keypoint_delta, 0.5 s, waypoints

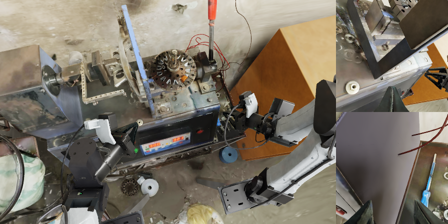R 240 765 232, -60 60 53, 77 26 58, 41. L -100 595 134, 46 43 78, 80 -57 -16, 0. Camera 1015, 0 96 29, 100 0 0

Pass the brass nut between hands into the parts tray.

R500500500496500496504503501 L510510501476500517448505518
